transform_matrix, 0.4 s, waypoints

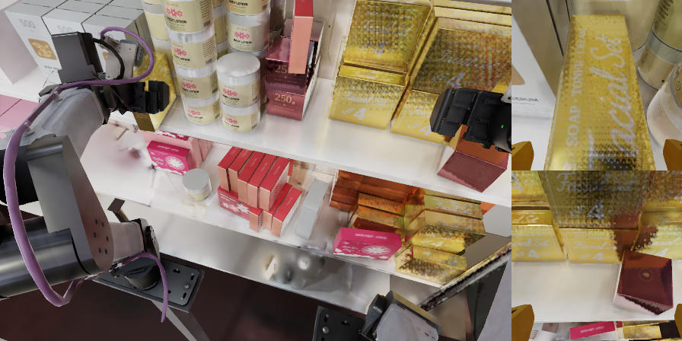R 275 -269 204, 85 -2 -53, -2 -100 1, 93. L 316 348 90, 86 8 -51, 9 -100 0, 83. Camera -140 -46 498, 59 18 -78, 29 -96 0
right matrix: 0.530 -0.019 0.848 0.275 -0.001 -1.000 -0.022 -0.269 0.848 0.011 -0.529 0.204; gripper: 0.093
left matrix: 0.507 0.090 0.857 0.316 0.043 -0.996 0.080 0.348 0.861 -0.004 -0.509 0.090; gripper: 0.083

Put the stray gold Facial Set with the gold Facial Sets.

right matrix: 0.529 -0.019 0.848 0.275 -0.001 -1.000 -0.022 -0.269 0.848 0.011 -0.529 0.204
left gripper: 0.023
